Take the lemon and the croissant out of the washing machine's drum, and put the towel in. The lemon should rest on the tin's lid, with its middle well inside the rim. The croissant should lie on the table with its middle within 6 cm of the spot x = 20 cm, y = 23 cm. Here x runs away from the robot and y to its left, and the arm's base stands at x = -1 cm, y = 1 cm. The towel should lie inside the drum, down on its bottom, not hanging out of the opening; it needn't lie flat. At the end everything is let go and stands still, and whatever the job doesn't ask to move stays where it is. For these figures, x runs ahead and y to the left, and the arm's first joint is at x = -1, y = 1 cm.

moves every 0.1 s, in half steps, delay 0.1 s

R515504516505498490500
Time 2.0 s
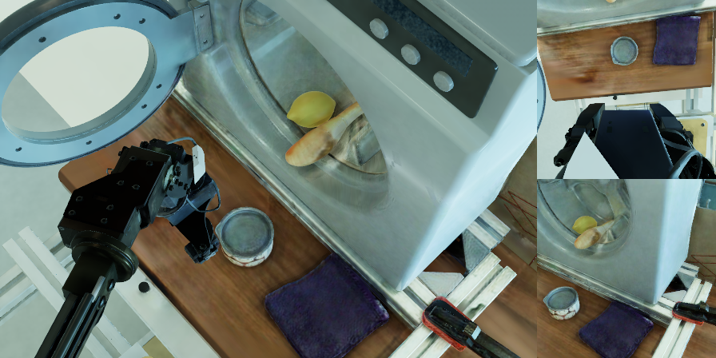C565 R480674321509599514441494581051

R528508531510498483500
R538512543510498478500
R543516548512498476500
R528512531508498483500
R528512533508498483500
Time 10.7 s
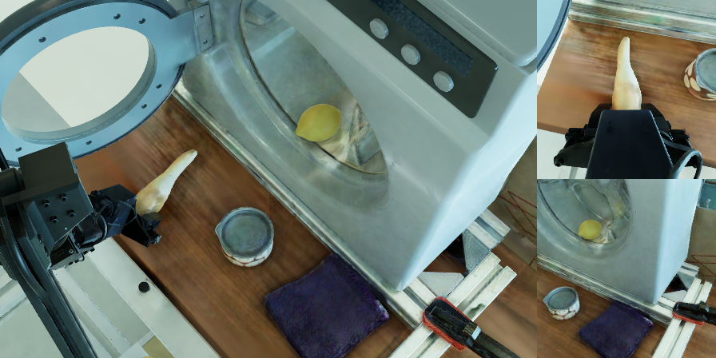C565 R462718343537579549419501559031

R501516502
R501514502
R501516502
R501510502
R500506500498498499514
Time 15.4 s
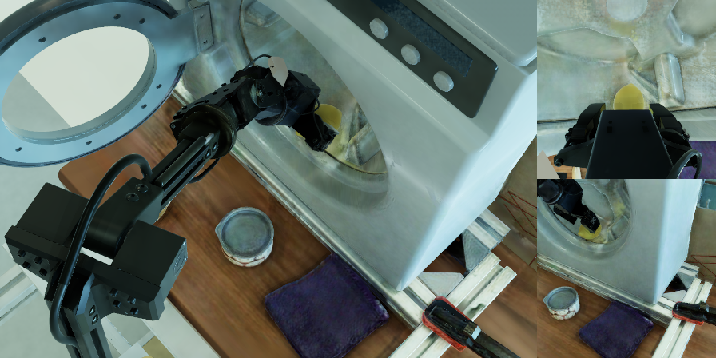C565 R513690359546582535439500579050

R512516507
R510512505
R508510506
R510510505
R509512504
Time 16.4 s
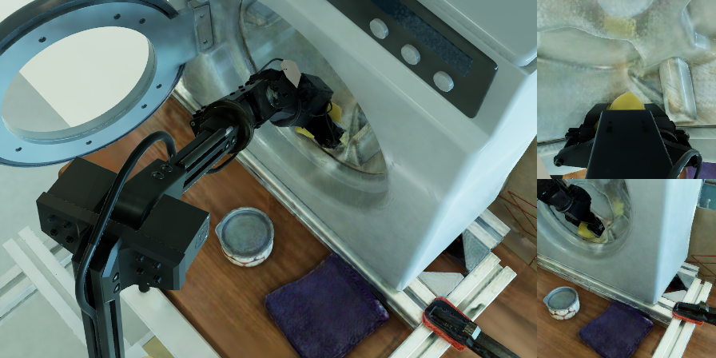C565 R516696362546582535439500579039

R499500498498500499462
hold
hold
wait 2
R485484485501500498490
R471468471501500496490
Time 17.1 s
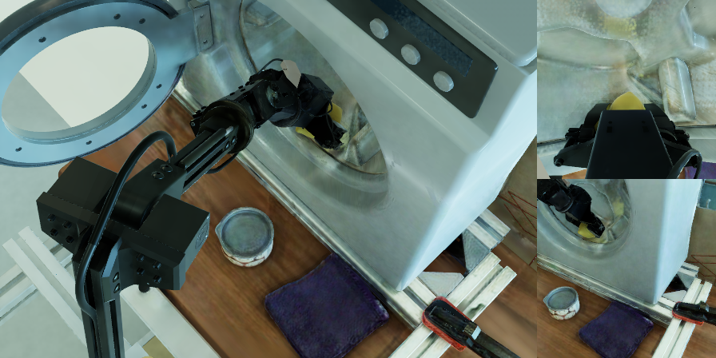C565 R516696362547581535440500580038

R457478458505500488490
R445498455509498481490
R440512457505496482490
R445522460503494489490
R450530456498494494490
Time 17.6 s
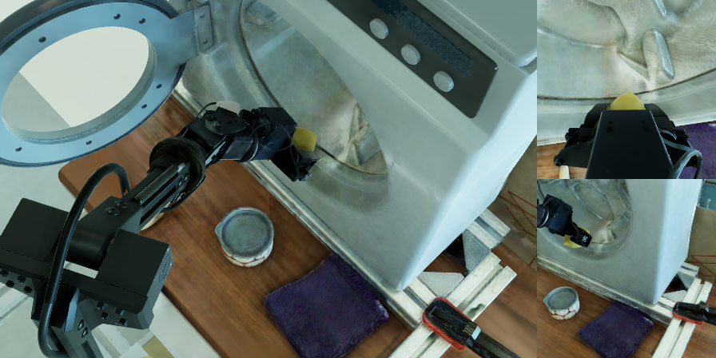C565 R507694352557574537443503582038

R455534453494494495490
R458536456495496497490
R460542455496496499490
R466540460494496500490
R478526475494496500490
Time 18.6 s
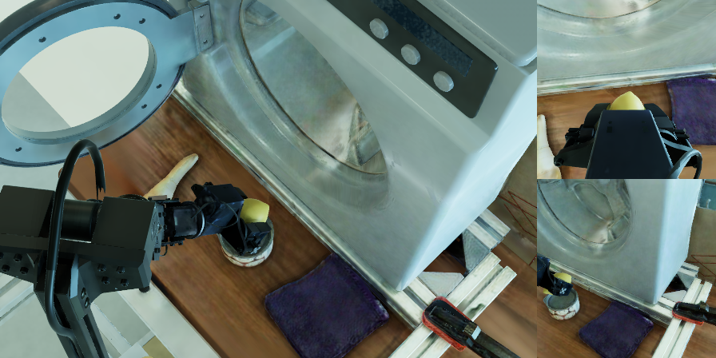C565 R495709337559573535443506582038

R496516493
R499516498
R501518498
R504516499
R502514499
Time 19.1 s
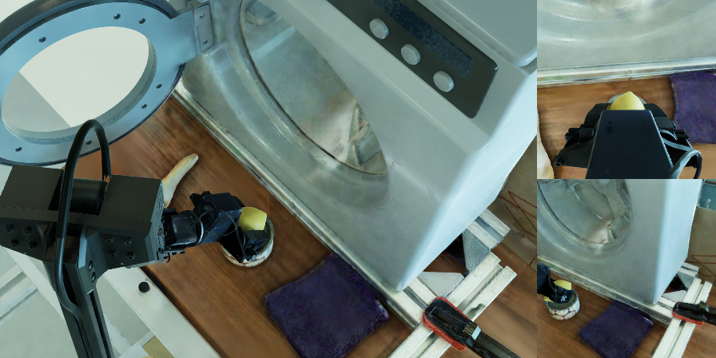C565 R494713337558574535442507581038

R501508498
R501504498
hold
hold
R500500500500502500514
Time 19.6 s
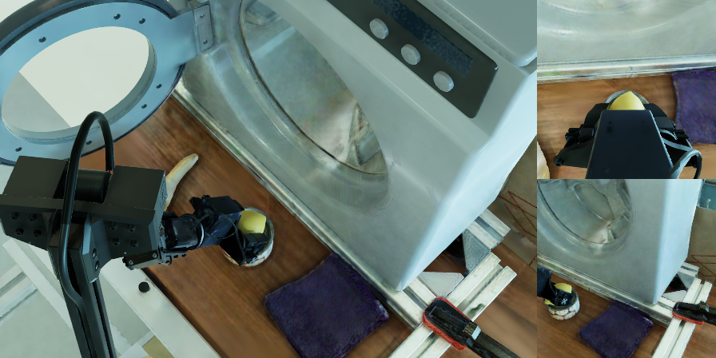C565 R494715337558574534441508581038

R500500500500502500510
R502500499499500498507
hold
hold
hold
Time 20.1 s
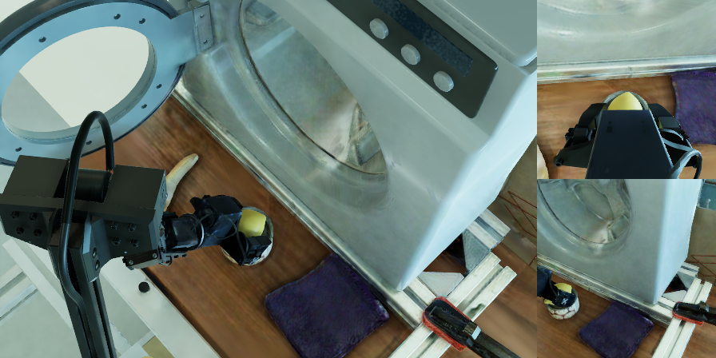C565 R495715337558574534442509581047

R491474492
R483446486
R496436480496502514500
R508448469487500527500
R528466469486506529500
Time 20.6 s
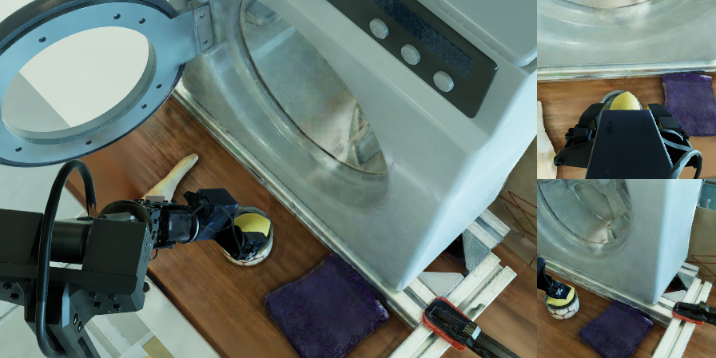C565 R494706333554579529440512579047

R542480471486510529500
R547494476484512530500
R550502479483512528500
R551512481481512526500
R550522477477512528500
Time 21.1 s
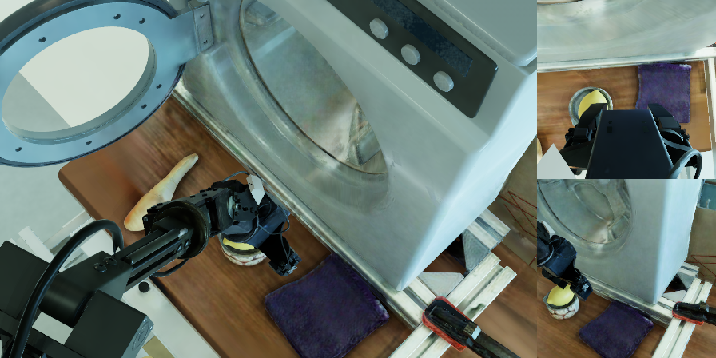C565 R503704326533594511440511579047

R544532479479510527500
R539536483481508522500
R531534485484506517500
R517520493493506510500
R506518498499504504500
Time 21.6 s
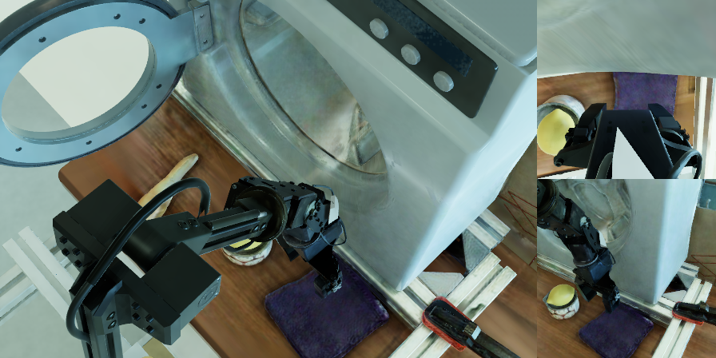C565 R512711322515599493442515580047

R502522499
R502522499499500502500
R501518498
R504516499
R504516501
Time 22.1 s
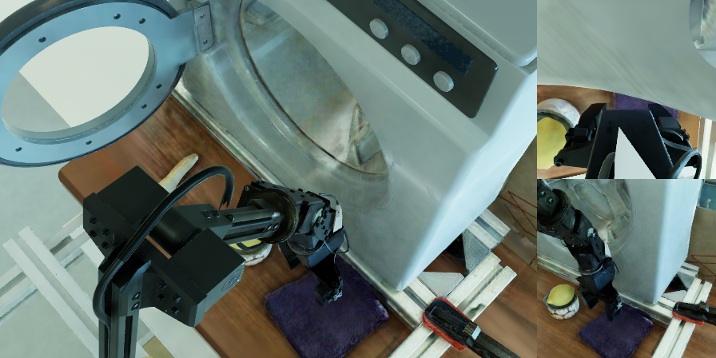C565 R512716321512599491442514580047

R504514501501502502500
R504514501
R504510501
R502504501
hold
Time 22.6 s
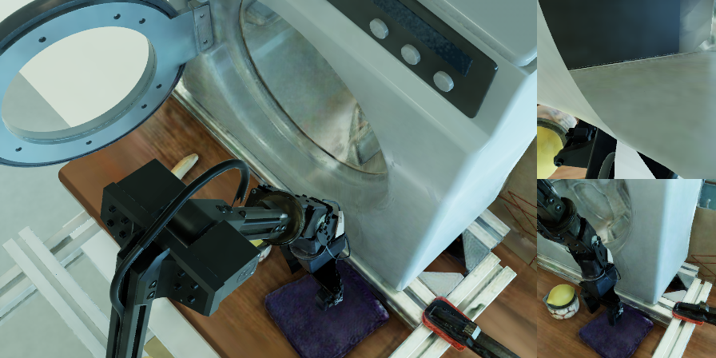C565 R513719321510599490443514581047

R503498503
hold
R503498503
R503498503
R503498503
hold
R502508501
R502516501
R502520499
R501518498
R499512498
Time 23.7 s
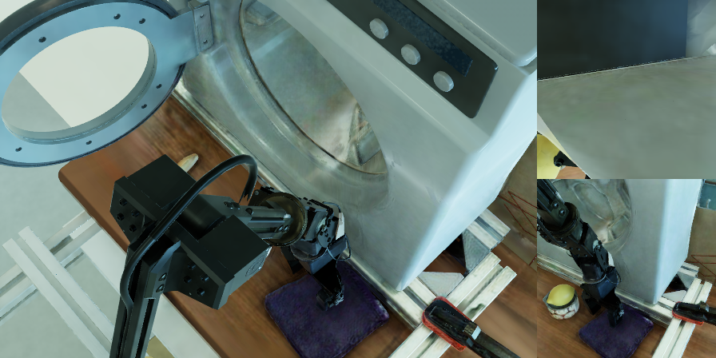C565 R513722321511599492443513581047

R499512498
R501516498
R499516498
R499514498498498501460
R499512498498498501460
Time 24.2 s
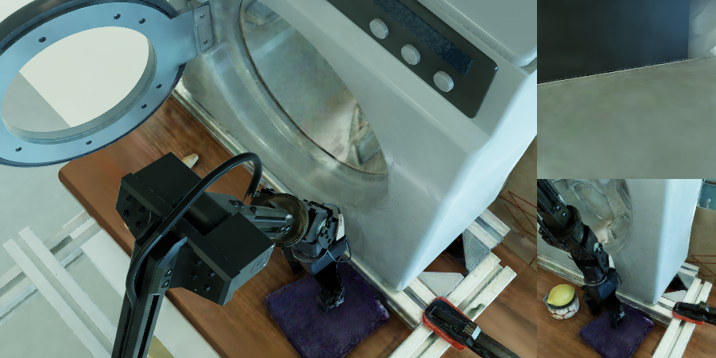C565 R513723321511599492443513581047

R496514499499498502466
R496514495499502502480
R498514492499502502486
R498512492499502502490
R497512490497500503491
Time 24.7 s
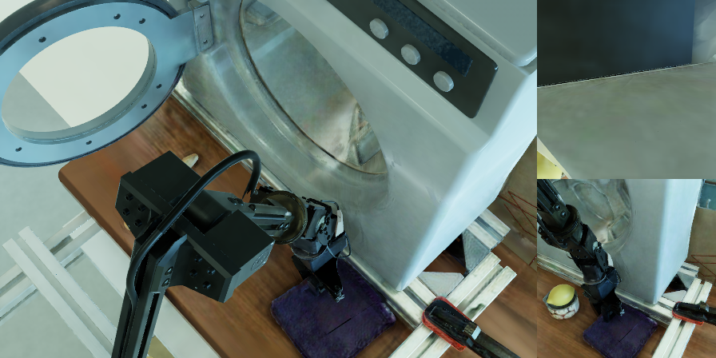C565 R514723323512599493442513580010

R497512490497500503491
R497512490497502503491
R498512492
R497510490
R497510490
R497512490
R497512490
R497510490
R497510490
R497512490
R493480490494496500492
R489446491493490498492
R488428493490478493492
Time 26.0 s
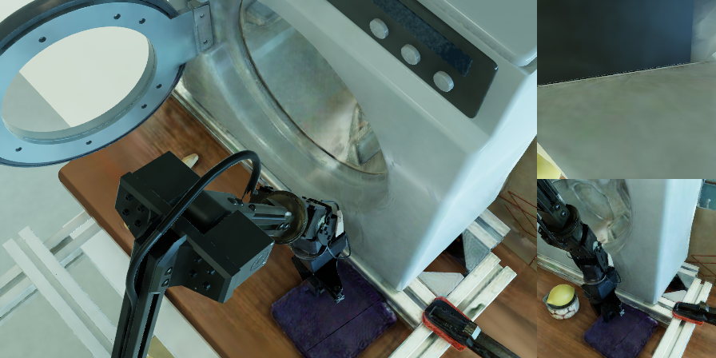C565 R514723322512599492442514580009

R485422498490466488492
R481432499488460487492
R479438500487460485492
R479442500487462485492
R481442499489462484492
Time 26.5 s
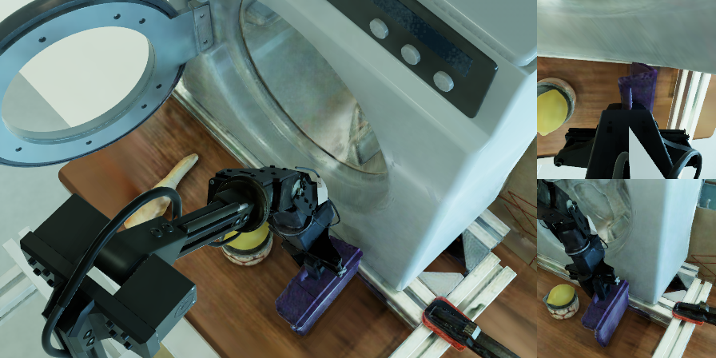C565 R512703321526596487426529561009

R484442501491460482492
R481444499491460482492
R480446504493462481492
R481448507494462481492
R481454514495460483492
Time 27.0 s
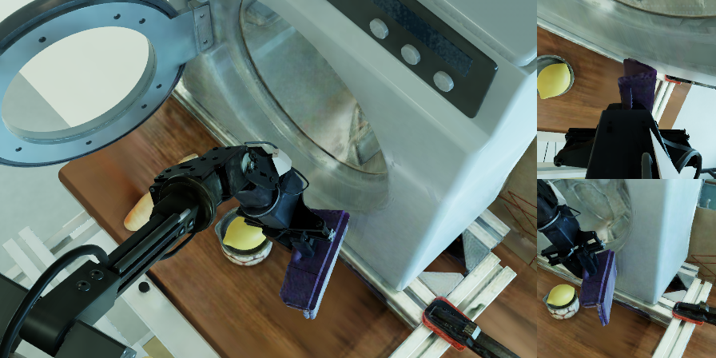C565 R509689322545589492417545533009

R482458516494460481492
R481462522496462480492
R481466526499462482492
R482470532499462482492
R483472536501462481492
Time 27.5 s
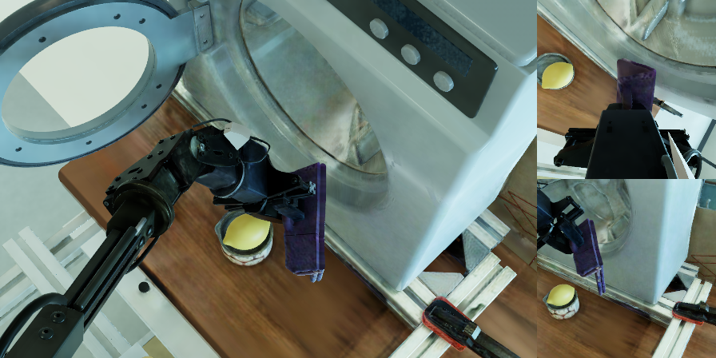C565 R505679328559580506419559505009

R482472539503460480492
R481472541505460480492
R483472542507462481492
R483474542507462481492
R492476546507462481492
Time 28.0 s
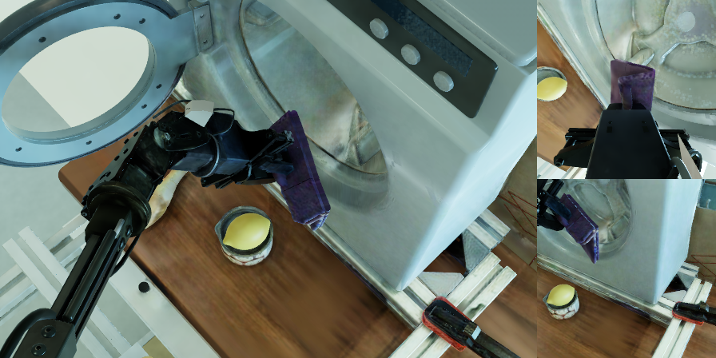C565 R503672337566569529432572483009

R500480552508462483492
R519486557507470488492
R534492561507478490492
R538500545504486491492
R541504540502488493492
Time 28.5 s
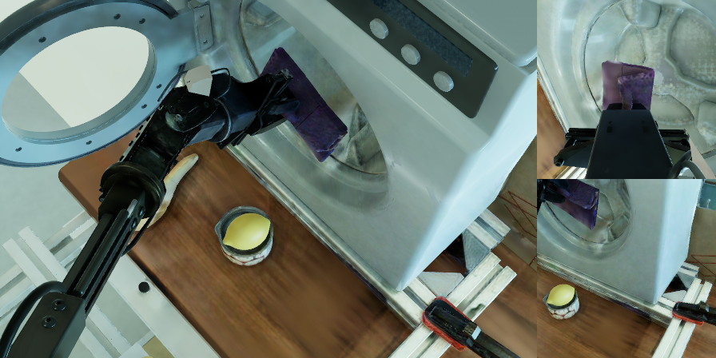C565 R505668352562558553448581472009

R545504549504486493492
R544504545502488493492
R538526539501492498492
R532540539501492496492
R520536525
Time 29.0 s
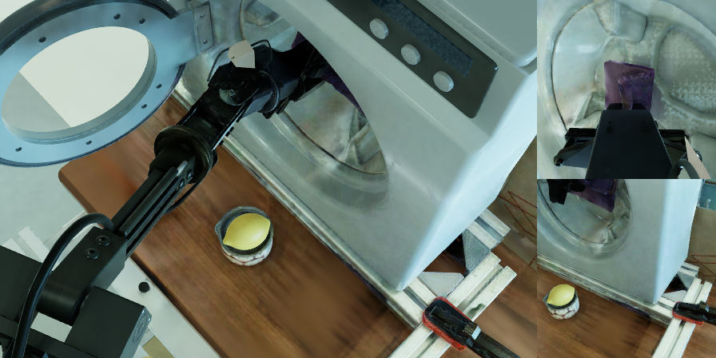C565 R514670363558552562456585470009

R508536514
R505538511
R503540510
R501530504
R501522502
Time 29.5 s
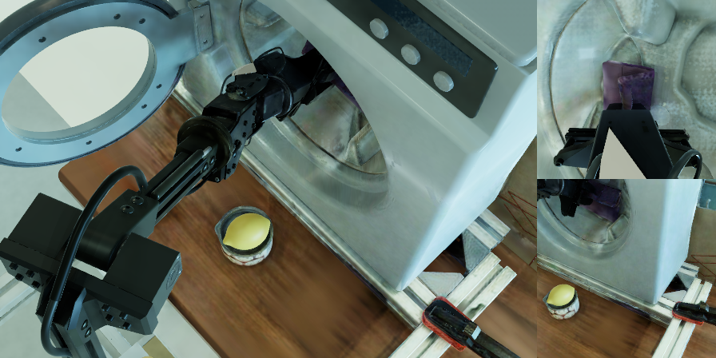C565 R517679367557552563457585469009

R501522502
R499524502
R501522502
R501518502
R498518501
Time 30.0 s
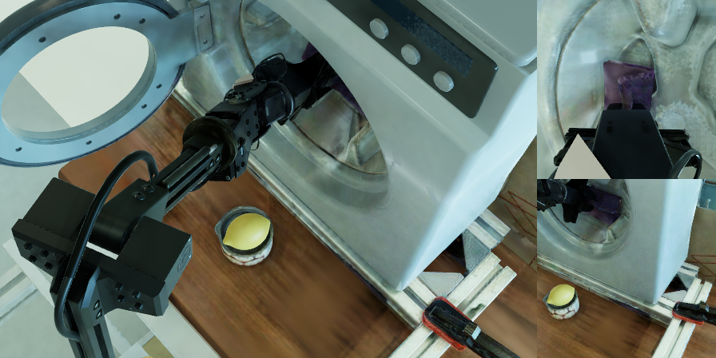C565 R517683368557553563456584469009

R498516501
R498512501
R498508501
R498506499
R496506499
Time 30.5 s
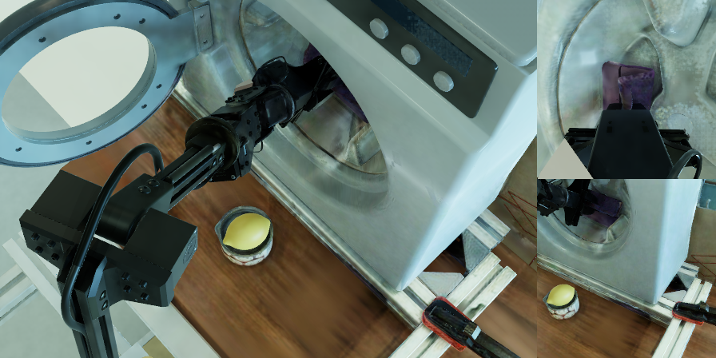C565 R518685369557552563457585469009

R498506499
R498506499
R498506499
R498506499
R498506499
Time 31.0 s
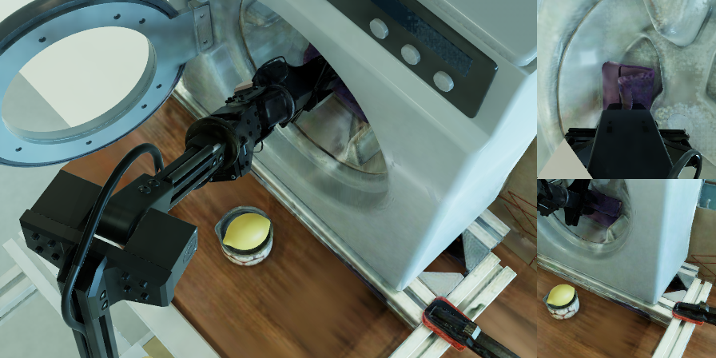C565 R518685369557552563457585469009

R498506499
R496506499
R498504499
R498504499
R498504501
R498504499
R498504499
R498504501
R498504499
R498504499
R498504501
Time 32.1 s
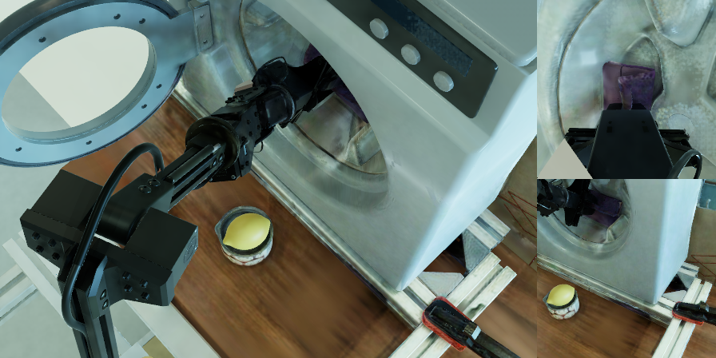C565 R518685369557552563457585469009

R498504501
R498504499
R498504499
R498504499
R498504499
R496502501
R498502499500500500517
R499502498500500500518
R499502498500500500513
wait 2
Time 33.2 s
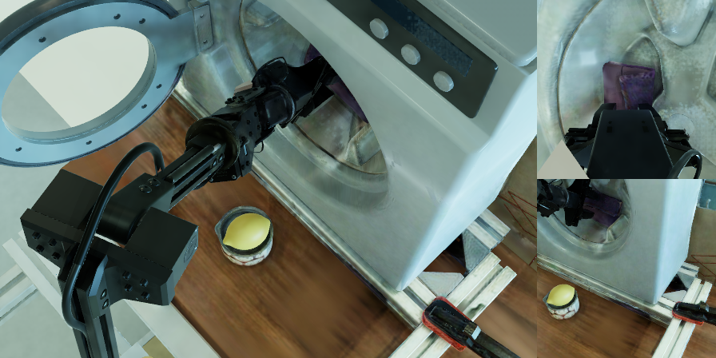C565 R518685369557552563457585469025

hold
hold
R480482481500500500506
R462462463500500500506
R453456453502500499515
R452462458504498499512
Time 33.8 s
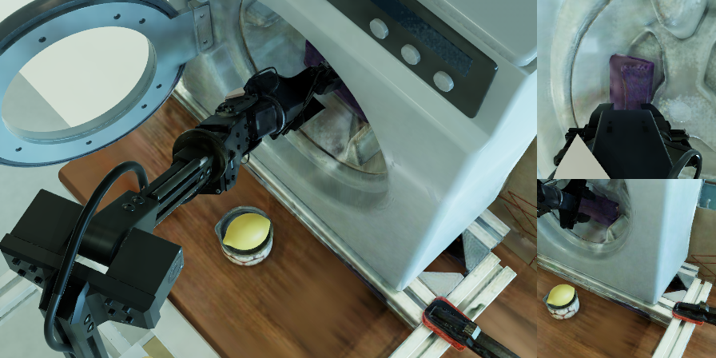C565 R514682363558553562456584468033

R457476460502498501507
R466478468
R478484481
R481488485502500499508
R480490483500500500508
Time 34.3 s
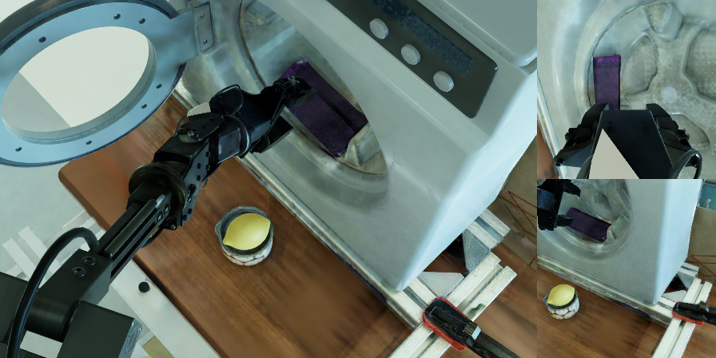C565 R506677355558552562457585469045

R479490485
R484490488
R486492487
R486492487
R487490489
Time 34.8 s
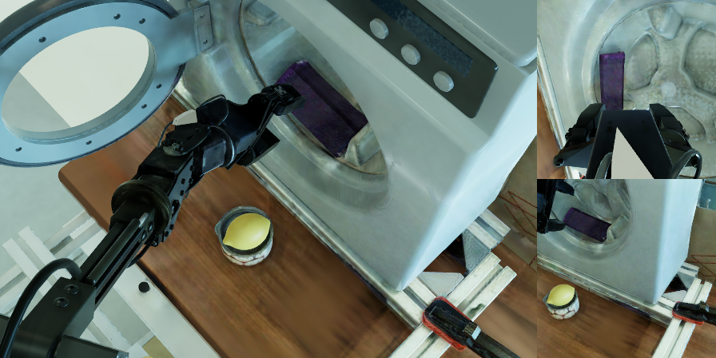C565 R503676352558553562457585469050

R487492491
R490496493
R491498498
R496496499
R496498499
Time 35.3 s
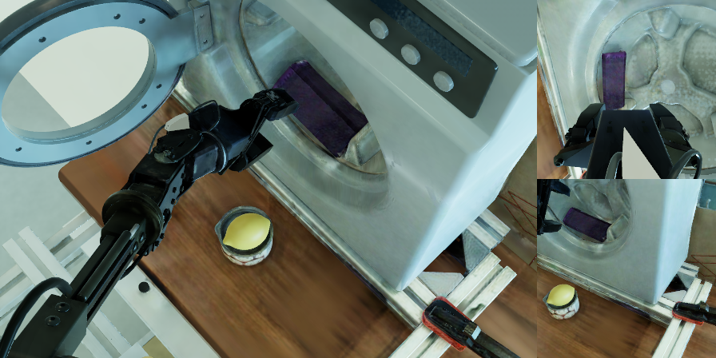C565 R502675350558552562457585469050

R496498501
R496496501
R496498501
R496498501
R496496501
R496496501
R498498501
R496498501
R496498501
R496496501
R498496499
R498498501
R496498501
R496498501
R498498501
R496498501
R496498501
hold
R496498501
R498498501
R496498501
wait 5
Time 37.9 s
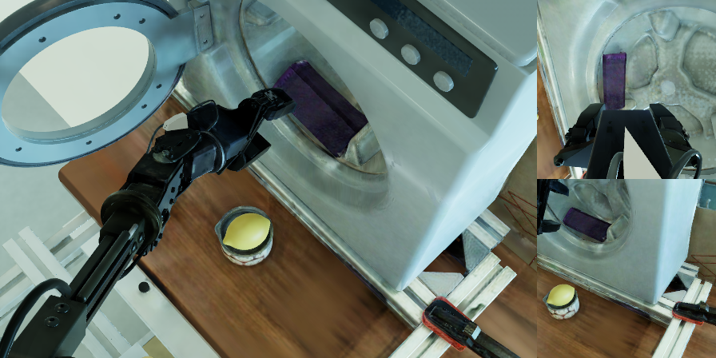C565 R501675350558552563457585469050

hold
hold
hold
hold
hold
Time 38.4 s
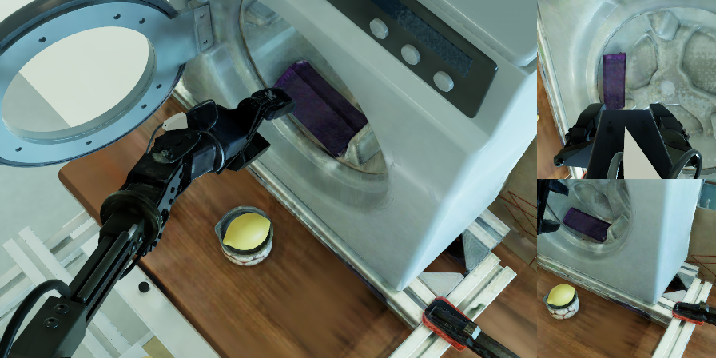C565 R501675350558552563457585469050

hold
hold
hold
hold
hold
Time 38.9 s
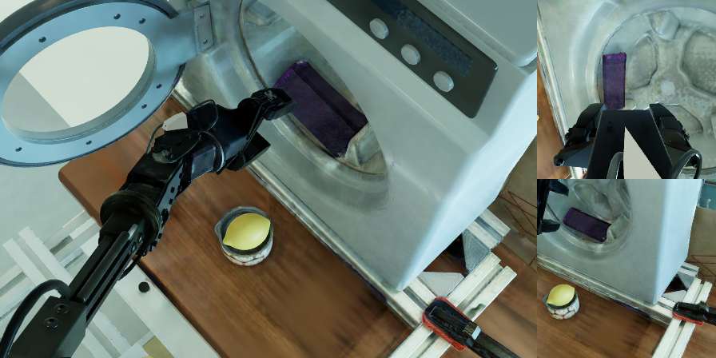C565 R501675350558552563457585469050

done
